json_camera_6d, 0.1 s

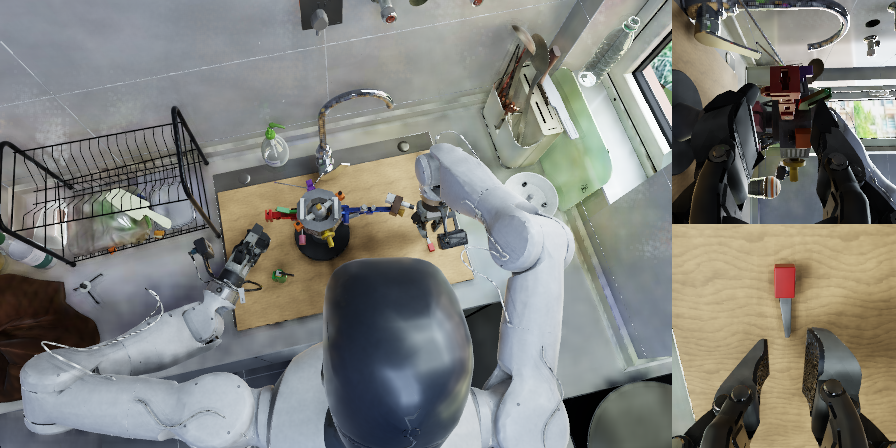R 244 15 1254, 5 59 81, -97 22 -10, 24. L -182 19 1115, 45 -85 27, -1 -31 -95, 33. Camera 1243, -1 -32 -95
{"right": {"position": [0.244, 0.015, 1.254], "rotation": [0.240, 0.778, -0.580, -0.970, 0.222, -0.104], "gripper": 0.024}, "left": {"position": [-0.182, 0.019, 1.115], "rotation": [-0.891, -0.428, 0.152, -0.012, -0.313, -0.950], "gripper": 0.033}}

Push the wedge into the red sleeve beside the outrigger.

{"right": {"position": [0.247, 0.029, 1.268], "rotation": [0.238, 0.778, -0.582, -0.970, 0.219, -0.104], "gripper": 0.025}, "left": {"position": [-0.183, 0.018, 1.115], "rotation": [-0.891, -0.427, 0.152, -0.012, -0.313, -0.950], "gripper": 0.033}}
